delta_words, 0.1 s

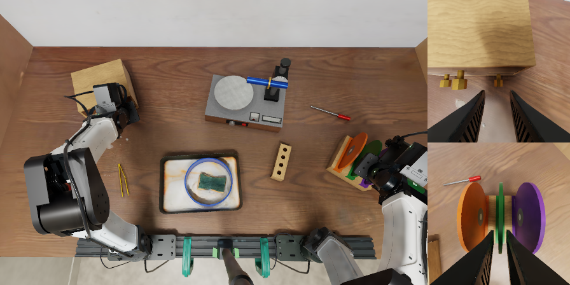R 457 666 168, 31 83 47, 83 0 -55, 21. L -311 724 368, -19 82 54, 94 0 34, 39. Camera 786, 0 94 34, 100 0 0

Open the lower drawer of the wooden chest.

R right 2 up 16 away 3 tipaway 2 tipright 2 open 3 L left 3 down 11 away 8 tipaway 0 close 1
